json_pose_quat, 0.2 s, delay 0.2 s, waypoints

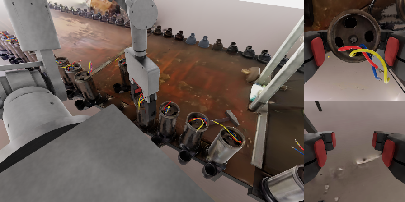R 486 -427 -223, 75 -4 -66, -3 -100 2, 106. L 402 400 141, 0 1 -100, -26 -97 -1, 106. Base. Head 46 48. Camera 120 44 698, 46 48 -74, 72 -69 0
{"right": {"position": [0.486, -0.427, -0.223], "rotation": [0.015, 0.911, -0.009, 0.413], "gripper": 0.106}, "left": {"position": [0.402, 0.400, 0.141], "rotation": [0.003, -0.992, 0.129, 0.002], "gripper": 0.106}, "base": [0.000, 0.000, 0.000], "head": [0.801, 0.836]}

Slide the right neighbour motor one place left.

{"right": {"position": [0.486, -0.427, -0.224], "rotation": [0.014, 0.911, -0.010, 0.411]}, "left": {"position": [0.406, 0.399, 0.136], "rotation": [0.004, -0.992, 0.126, 0.001]}, "base": [0.000, 0.000, 0.001]}
